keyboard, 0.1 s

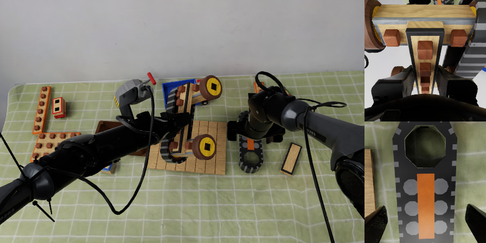R 160 671 365, 2 99 16, 100 -1 -8, 89. L -30 490 319, 76 36 54, -59 74 33, 31. Camera 711, -4 84 54, 100 5 0

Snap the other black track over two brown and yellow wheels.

R> f4 w1 L> x13
